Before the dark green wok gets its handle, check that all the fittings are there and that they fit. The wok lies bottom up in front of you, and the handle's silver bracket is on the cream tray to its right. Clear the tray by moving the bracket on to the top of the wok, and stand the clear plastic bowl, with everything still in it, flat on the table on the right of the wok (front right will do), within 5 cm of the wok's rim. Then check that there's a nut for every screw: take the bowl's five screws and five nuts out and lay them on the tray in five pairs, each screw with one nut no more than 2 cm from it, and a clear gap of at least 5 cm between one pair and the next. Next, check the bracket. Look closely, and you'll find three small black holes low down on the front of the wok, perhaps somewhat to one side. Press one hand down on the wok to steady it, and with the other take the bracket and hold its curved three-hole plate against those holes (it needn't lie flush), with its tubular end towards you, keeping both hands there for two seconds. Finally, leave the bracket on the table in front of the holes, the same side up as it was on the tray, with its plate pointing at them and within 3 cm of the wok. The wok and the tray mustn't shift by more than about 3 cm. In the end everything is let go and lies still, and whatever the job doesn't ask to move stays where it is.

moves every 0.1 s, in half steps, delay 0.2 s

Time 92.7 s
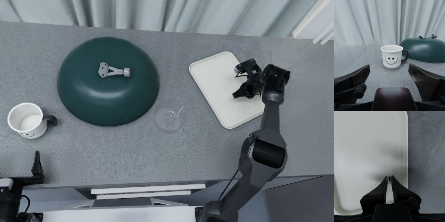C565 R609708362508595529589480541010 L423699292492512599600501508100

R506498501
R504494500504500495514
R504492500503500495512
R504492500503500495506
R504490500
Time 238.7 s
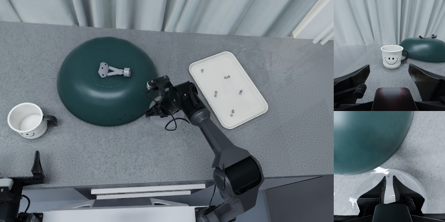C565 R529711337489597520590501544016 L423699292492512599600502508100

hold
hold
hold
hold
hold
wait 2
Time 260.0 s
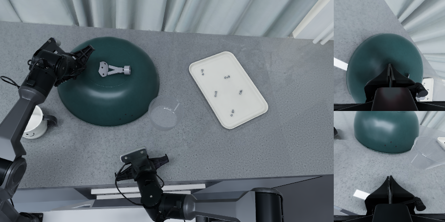C565 R508708298479566572592489537000 L459690363513583553567453557000

R510496531524498478500 L501570489481502502500
R510496531524498478500 L501570489480500504500
R510494531524498478500 L501570489480500504500
R510494531526498479500 L501570489481500502500
R510494531525498481500 L501568489481500502500
R510496531523498480500 L501570489480500504500
R511496532524498478500 L501570489480500504500
R510494531524498478500 L501570489480500504500
R510494531524498478500 L501570489480502504500
R511494532526498479500 L501568489481502502500
R511494532526498479500 L501570489481500502500
R510494531524498478500 L501570489480500504500
R510494531524498478500 L501570489480500504500
R510494531526498479500 L501570489480500504500
R510494531526498479500 L501570489480500504500
R510494531523498480500 L501568489481502502500
R511494534524498478500 L501570489481502502500
R511494532524498478500 L501570489480500504500
R511494532524498478500 L501570489480500504500
R510494531526498479500 L501570489481500502500
R510494531525498481500 L501570489481500502500
R510494531523498480500 L501570489480500504500
R511472543523490475540 L501570489480500504500
R511450552523480471540 L501568489480502504500
R511426565520470467538 L501570489480502504500
R510414571518462467518 L501570489481500502500
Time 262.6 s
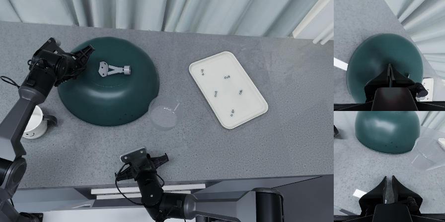C565 R508705299477566572590487541032 L459690363513583553567453557000

R506424580514456467505 L501570489480500504500
R500440584509454467500 L501570489480500504500
R488456590505450471500 L501568489481500502500
R483466592502448477500 L501570489481500502500
R476472593501446483500 L501570489480500504500
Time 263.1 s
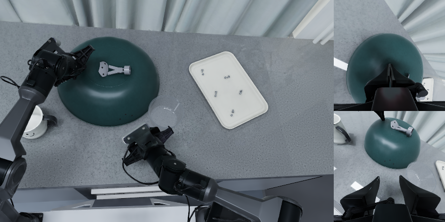C565 R508689312464569563575481564050 L459690363513583553567453557000

R470478592502446487500 L501570489480500504500
R475488572505460489500 L501570489480502504500
R476482579508460493500 L501570489481502502500
R479474592510458494500 L501570489481500502500
R478474602512456494500 L501570489480500504500
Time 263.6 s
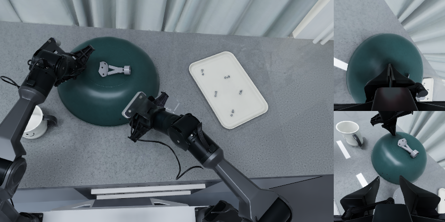C565 R502681325447571547550481584050 L459690363513583553567453557000

R480484599512458494500 L501570489480500504500
R484496585508466493500 L501570489480500504500
R488506581506470492500 L501570489480502504500
R489512574506474492500 L501570489481502502500
R492516569505478494500 L501570489481500502500
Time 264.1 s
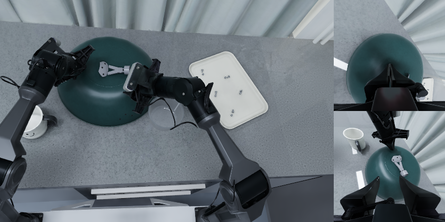C565 R497674344435568536525475593050 L459690363513583553567453557000

R495516557503482493500 L501570489480500504500
R498514541501486494500 L501570489480500504500
R501512531500490496500 L501570489480500504500
R501512527500492496500 L501570489481500502500
R501510527499494497500 L501568489481502502500
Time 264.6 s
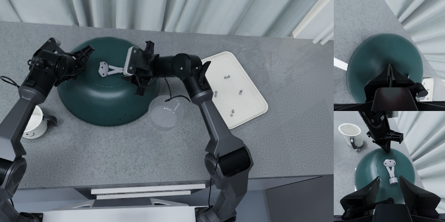C565 R495674354433568530513471595050 L459690363513583553567453557000

R501510525499494497500 L501570489480502504500
R504510524 L501570489480500504500
R505510522499494497500 L501570489480500504500
R503508521 L501570489481500502500
R506508516501496498500 L501570489481500502500
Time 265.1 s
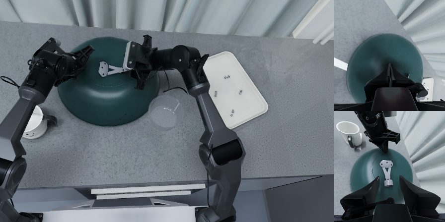C565 R494675359432568528509470595050 L459690363513583553567453557000

R506508510 L501570489480500504500
R506506505 L501570489480500504500
R506506505 L501568489480500504500
R506506505 L501570489481502502500
R506506505 L501570489481502502500
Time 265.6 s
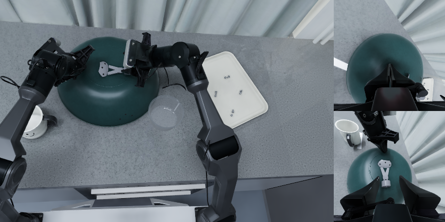C565 R493675360432568527507469595050 L459690363513583553567453557000

R506506505 L501570489480500504500
R506506505 L501570489480500504500
R506506505 L501570489481500502500
R504502502 L501568489480500504500
L501570489480500504500
L501568489480500504500
L501570489481502502500
R503518499495500496500 L501570489481502502500
R503532499490500493500 L501570489480500504500
R503538499490500493500 L501570489480500504500
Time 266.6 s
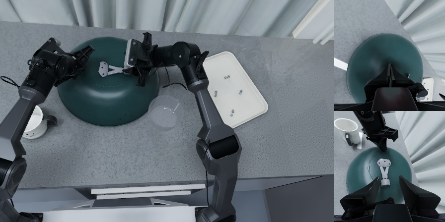C565 R494676361432569527507470595050 L459690363513583553567453557000

R502538501492500494500 L501570489480500504500
R504532502494502495500 L501570489481500502500
R504532502495502496500 L501568489481502502500
R504526502 L501570489480502504500
R503524504 L501570489480500504500
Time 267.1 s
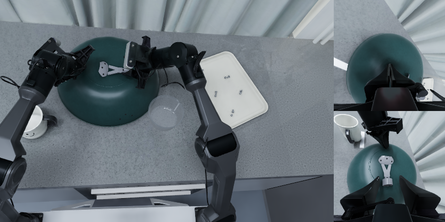C565 R494682361434572522506475597050 L459690363513583553567453557000

R502520505500500496500 L501568489481500502500
R502520505 L501568489481500502500
R502520505 L501570489480500504500
R503514504 L501570489480500504500
R501512503 L501570489480500504500
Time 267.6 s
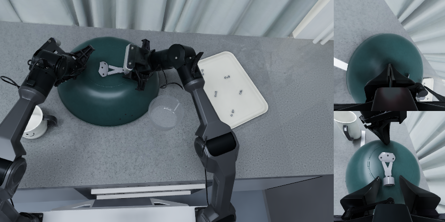C565 R494685361435573522505476597050 L459690363513583553567453557000

R502510501 L501570489480502504500
R502508501 L501570489481502502500
R502508501 L501570489481500502500
R502506501 L501570489480500504500
R502508501 L501570489480500504500
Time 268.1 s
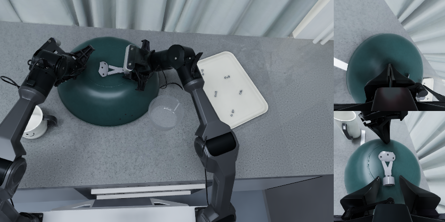C565 R494686361435573522505476597050 L459690363513583553567453557000

R502508501 L501570489480500504500
R502506501 L501570489481500502500
R502506501 L501570489481502502500
R502506501 L501570489480502504500
R502506501 L501570489480500504500
R502506501 L501568489481500502500
R502506501 L501570489480500504500
R502506501 L501570489480500504500
R502504501 L501568489480500504500
L501570489481502502500
L501570489481502502500
L501568489480500504500
R500500500500500500460 L501570489480500504500
R500500500500500500460 L501570489480500504500
R500500500500500500466 L501570489480500504500
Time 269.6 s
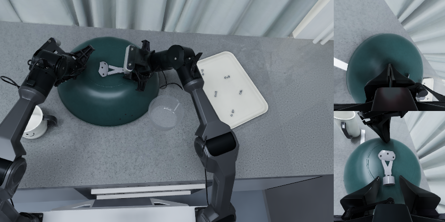C565 R495687361435573522505476597035 L459690363513583553567453557000

R500500500500500500471 L501570489481502502500
R500500500500500500471 L501570489481502502500
R500500500500500500471 L501570489480500504500
R501478494500502500490 L501570489480500504500
R502454490502504501490 L501570489481500502500
R508464469501518503490 L501570489480500504500
R513478444500530504490 L501570489480500504500
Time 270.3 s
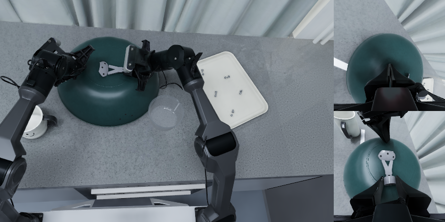C565 R495686362436574523506475597030 L459690363513583553567453557000

R517492431504540506490 L501570489480500504500
R516498428507544508490 L501568489481502502500
R518502429510544507490 L501568489481502502500
R521502432510544507490 L501570489480500504500
R520502434513544506490 L501570489480500504500
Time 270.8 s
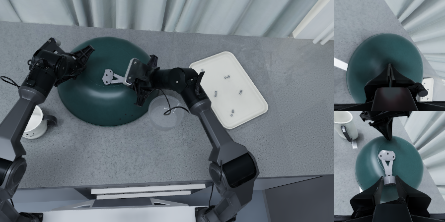C565 R500685346443573538530476592030 L459690363513583553567453557000

R519502436514542504490 L501570489480500504500
R514504438518540504490 L501568489481500502500
R510506441521538503490 L501568489481502502500
R507508444523536502490 L501570489480502504500
R503508446523534502490 L501570489480500504500
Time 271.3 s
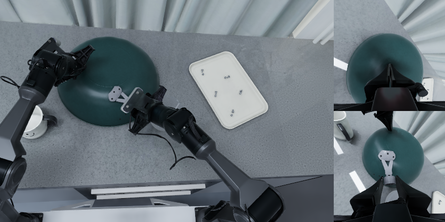C565 R505689326459570558558471576030 L459690363513583553567453557000

R505506447522536504490 L501570489480500504500
R510508447522540506490 L501570489480500504500
R516516448520546505490 L501570489481500502500
R521520450520548505490 L501568489481500502500
R520534467517540501490 L501570489480502504500
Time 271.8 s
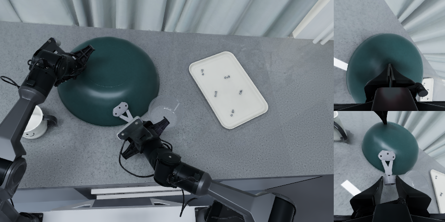C565 R507693310473564572579472554030 L459690363513583553567453557000

R518542486517530497490 L501570489480502504500
R513542500518522491490 L501570489480500504500
R513532506521516488490 L501570489480500504500
R511516514522512486490 L501570489481500502500
R508510520522506486490 L501570489481500502500
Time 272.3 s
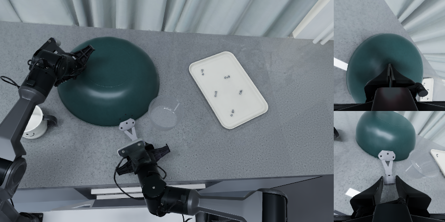C565 R508702302482565574589479540030 L459690363513583553567453557000

R509506527522504486490 L501570489480500504500
R509506527520502485490 L501570489480500504500
R507506528520502485490 L501568489480500504500
R503506526521500483490 L501568489481502502500
R505508527521500483490 L501570489481502502500
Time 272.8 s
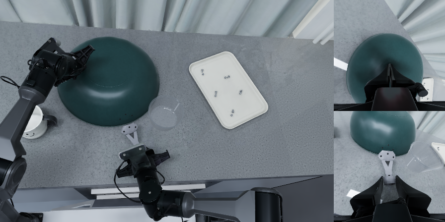C565 R509706301484566574591481536030 L459690363513583553567453557000

R505506527521498483490 L501570489480500504500
R505500527521498483490 L501570489480500504500
R505494527521498483490 L501570489481500502500
R507490528523498484490 L501570489481500502500
R507490528523498484490 L501570489480500504500
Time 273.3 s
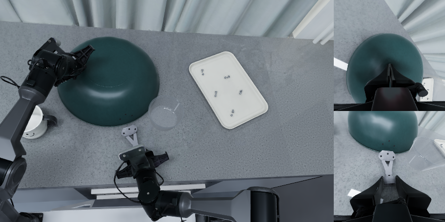C565 R509709300484566573591482536030 L459690363513583553567453557000

R506488529524498483490 L501570489480500504500
R506488529522498482490 L501568489480500504500
R506488529522498482490 L501568489481502502500
R506486529522498482490 L501570489481502502500
R507486528521498483490 L501570489480500504500
R506488529523498484490 L501570489480500504500
R506488529523500484490 L501568489480500504500
R507486528522500482490 L501570489480502504500
R509486528522500482490 L501570489481502502500
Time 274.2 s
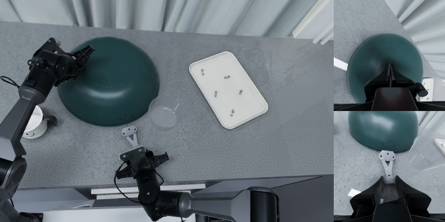C565 R509709300484566573591482536030 L459690363513583553567453557000

R508486530522498482490 L501570489481500502500
R509486528524500483490 L501570489480500504500
R509486528524500483490 L501570489480500504500
R509486528522500482490 L501568489480500504500
R508486530522500482490 L501568489481500502500
R508486530522498482490 L501570489481502502500
R509486528524500483490 L501570489480502504500
R509486528524500483490 L501570489480500504500
R509486528521500483490 L501568489481500502500
R509486528522500482490 L501568489481500502500
R509486528522498482490 L501570489480500504500
R508486530524500483490 L501570489480500504500
R509486528524500483490 L501570489480500504500
R507486528521500483490 L501570489480502504500
R509486528522500482490 L501570489481502502500
R508486530524500483490 L501570489481500502500
R508486530523500484490 L501570489480500504500
R509486528522500482490 L501570489480500504500
R509486528522500482490 L501570489480500504500
R508486530524498483490 L501568489481502502500
R508486530524500483490 L501570489481502502500
R507486528521500483490 L501570489480500504500
R509486528522500482490 L501570489480500504500
R509486528524500483490 L501570489480500504500
R509486528523500484490 L501568489481500502500
R509486528522500482490 L501570489481502502500
R507486528522498482490 L501570489480502504500
R509486528522498482490 L501570489480500504500
R509486528522500482490 L501570489480500504500
R509486528524500483490 L501570489480500504500
R509486528524500483490 L501570489481500502500
R509486528521500483490 L501570489481502502500
R509486528522500482490 L501568489480502504500
R509486528522498482490 L501570489480500504500
R509486528524500483490 L501570489481500502500
R509486528524500483490 L501570489481500502500
R509486528521500483490 L501570489480500504500
R509486528522500482490 L501570489480500504500
R509486528522498482490 L501568489481500502500
R509486528524500483490 L501568489481502502500
R509486528524500483490 L501570489480502504500
R509486528521500483490 L501570489480500504500
R509486528522500482490 L501570489480500504500
R506484534525500481490 L501568489481500502500
R503482539526502482490 L501568489481500502500
R502482543527504480490 L501570489480500504500
R502478547529504481490 L501570489480500504500
R503474550532506480490 L501568489480500504500
R505474549532506480490 L501570489481502502500
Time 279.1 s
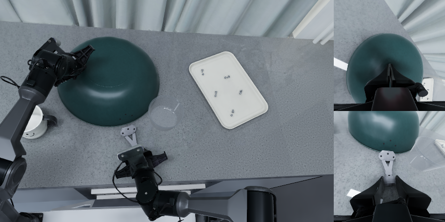C565 R508710301485566574591480536030 L459690363513583553567453557000

R505472549531506481490 L501570489481502502500
R505472549531506481490 L501570489480500504500
R505472549531506481490 L501570489480500504500
R505472549532506480490 L501568489481500502500
R505470549532506480490 L501570489480500504500
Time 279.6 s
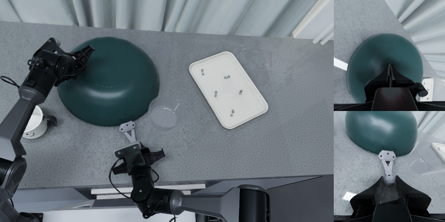C565 R507710304488563577591476533030 L459690363513583553567453557000

R504470546529506481490 L501570489480500504500
R505470549528506482490 L501570489480500504500
R505470549528506482490 L501570489481502502500
R506470547529506481490 L501570489481502502500
R506470547529504481490 L501570489480500504500
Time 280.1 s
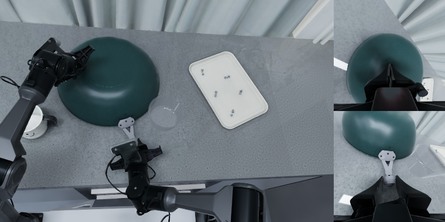C565 R505709307491561579592474530030 L459690363513583553567453557000

R505470549528502482490 L501570489480500504500
R506470547526502482490 L501570489480500504500
R504472546526502483490 L501570489480500504500
R503474550526502483490 L501568489481502502500
R500500500500500500490 L502570487481502502500
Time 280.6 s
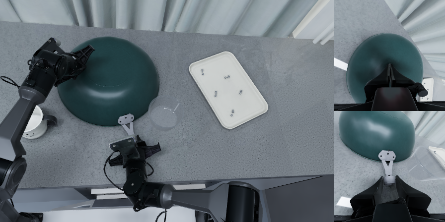C565 R504709310493560580592473528030 L459690363513583554567453557000

R500500500 L500570487480500504500
R503496508506500496490 L501570485480500504500
R510488520515500487490 L502570486480500504500
R515480529518500484490 L502570486480502504500
R514476536520500485490 L502570486479502503500
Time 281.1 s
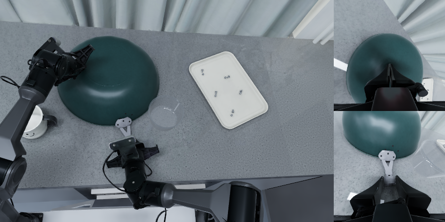C565 R503711307489566574594482530030 L459690364513583554567452557000

R516474541520500485490 L502570486479502503500
R515474538520500485490 L501570485480500504500
R512476535520500485490 L501570485480500504500
R510476531520500485490 L502570486480500504500
R510478531520500485490 L502570486479502503500
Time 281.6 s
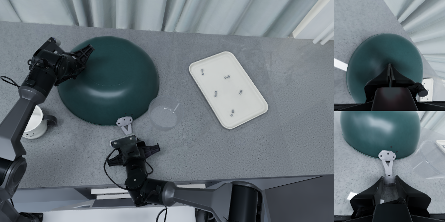C565 R504711309489566574593481530030 L459690364513583554567452557000

R510478531520500485490 L502570486479502503500
R510478531520500485490 L502570486480502504500
R510478531520500485490 L501570485480500504500
R510478531520500485490 L501570485479500503500
R510478529519500487490 L502570486480500504500
R508482526517500488490 L502570486480502504500
R506484520512502493490 L501570485479502503500
R507488519512502494490 L503570484479502503500
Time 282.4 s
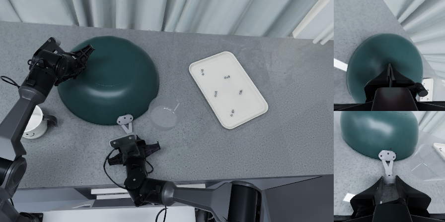C565 R504710310491564576592477530030 L458690364513583554567452557000

R506488516512502494490 L501570483479500503500
R506488516512502494490 L501570483479500503500
R506488516512502494490 L501570483479500503500
R508488515512502494490 L501570483479502503500
R511488514514502493490 L501570483479502503500
R510488516515502492490 L501570483479502503500
R511488519515504492490 L501570483479500503500
R509492518515504492490 L501570483479500503500
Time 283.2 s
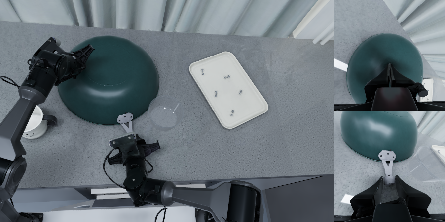C565 R504709311492562578592475530030 L458690364513583554567452557000

R508492520515504492490 L501570483479500503500
R508492520512504493490 L501570483479502503500
R509490518512502494490 L501570483479502503500
R510490516510502494490 L501566483479500503500
R510492516510502494490 L501566483479500503500
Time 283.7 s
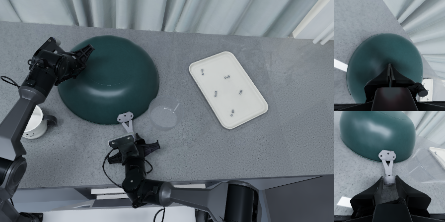C565 R504709311493561579592474529030 L458690364513583554567452557000

R510492516510502494490 L501566483479500503500
R510492516510502494490 L501566483479502503500
R510492516510502494490 L501566483480502504500
R510492516510502494490 L501566483479500503500
R510492516510502494490 L501566483479500503500
R508492515509502495490 L501566483479500503500
R509492513509502495490 L501566483479502503500
R508494511506502496490 L501568483479502503500
R509496509505504498490 L502566481479502503500
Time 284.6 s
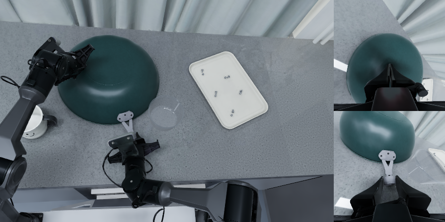C565 R504708312493559580592472529030 L458690364513583555567452556000

R507496508505504498490 L502566481479502503500
R507496508 L502566481479502503500
R507496508 L502566481479502503500
R507496508 L502566481479502503500
R507496508 L502566481479502503500
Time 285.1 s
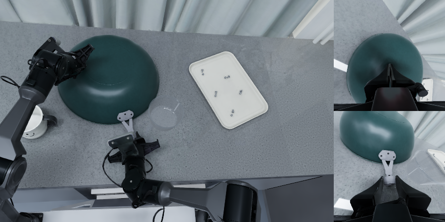C565 R504708312493559581592471528030 L458690364513583555567452556000

R507496508 L502566481479502503500
R507496508 L502566481479502503500
R507496508 L502566481479502503500
R507496508 L502566481479502503500
R507496508 L502566481479502503500
R507496508 L502566481479502503500
R507496508 L502566481479502503500
R507496508 L502566481479502503500
R507496508 L502566481479502503500
R507496508 L502566481479502503500
R507496508 L502566481479502503500
R507496508 L502566481479502503500
R512496497 L502566481479502503500
R518496491504502497490 L502566481479502503500
R519496487504502495490 L502566481479502503500
R518496482 L502566481479502503500
R512494479 L502566481479502503500
R509498477493498497490 L502566481479502503500
R509502476485500495490 L502566481479502503500
R506504478486498493490 L502566481479502503500
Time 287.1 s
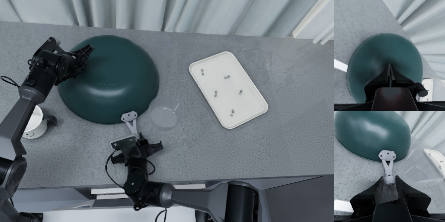C565 R507708311496558581591469526030 L458690364513583555567452556000

R501502483487498494490 L502566481479502503500
R499500488487498494490 L502566481479502503500
R500498491491498496490 L502566481479502503500
R500498491 L502566481479502503500
R499496493 L502566481479502503500
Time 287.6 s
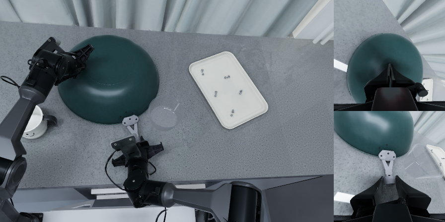C565 R508709309500566575590467529030 L458690364513583555567452556000

R498494495 L502566481479502503500
R496494494 L502566481479502503500
R496496494 L502566481479502503500
R496496494 L502566481479502503500
R496496494 L502566481479502503500
R496496494 L502566481479502503500
R496496494 L502566481479502503500
R496496494 L502566481479502503500
R496498494 L502566481479502503500
R496498494 L502566481479500503500
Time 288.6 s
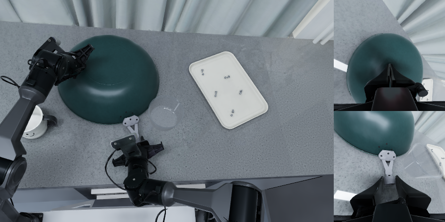C565 R509709309500566575590467529030 L458690364513583555567452556000

R497498496 L502566481479502503500
L502566481479502503500
L502566481479502503500
L502566481479502503500
L502566481479502503500
R495508496495498502490 L502566481479502503500
R494514495491498505490 L502566481479502503500
R489518495487496505490 L502566481479502503500
R487520494486496507490 L502566481479502503500
R490516498491498505490 L502566481479502503500
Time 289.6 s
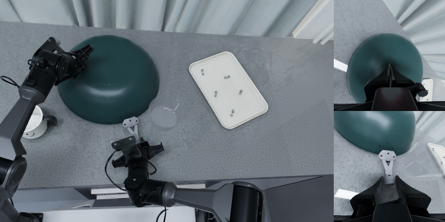C565 R508710307499569573590469531030 L458690364513583555567452556000

R491510500494498504490 L502566481479502503500
R493506501496498503521 L501536480486500502500
R495506502496498503521 L500506478494500499500
R495506502498498504517 L501508479494502499500
R495480496 L496470467498502499540
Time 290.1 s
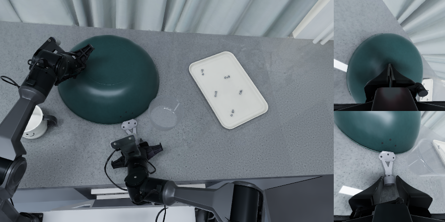C565 R508711307498571570590471533048 L458690364513583555567452557000

R497456488496500503500 L494428457504500497540
R500430482499500502500 L489398444505500498538
R504420478501500503500 L486372440511500496518
R507414481508498511500 L486376449512500497506
R507412486516498517500 L487394458512500497500
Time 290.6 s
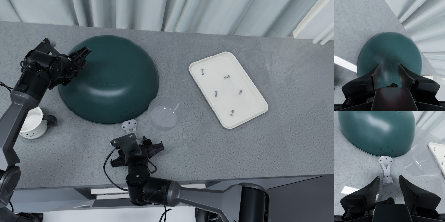C565 R508701305497571571591472531049 L456679355513584553567453557049

R502436490515498516500 L492432479510500498500
R496460498513496510500 L495462491507500499500
R492476503510496507500 L497480501505500498500
R490482502510496507500 L498484504
R490484502508496506500 L499484506507500499500
